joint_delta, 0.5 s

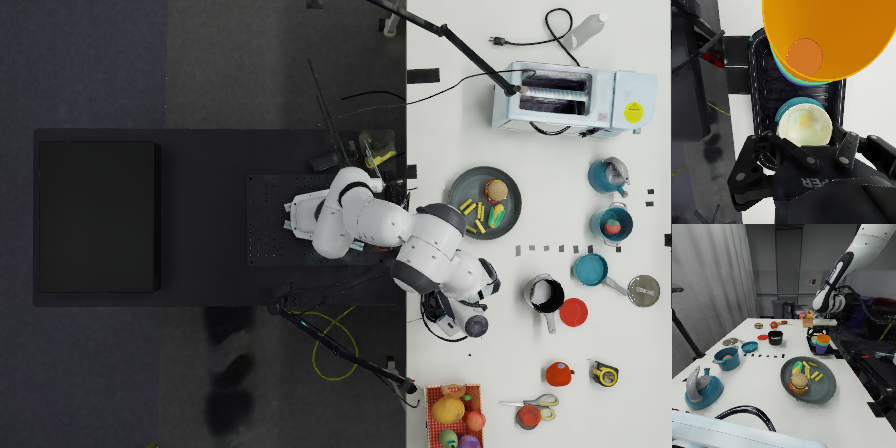R joints -21 25 -14 -137 32 155 28, 373 -270 29, 0 14 -99, 100 -1 0, 88. Camera -50 -53 1992, 2 1 -100, 100 -1 2

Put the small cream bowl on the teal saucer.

R503493497494496498504500
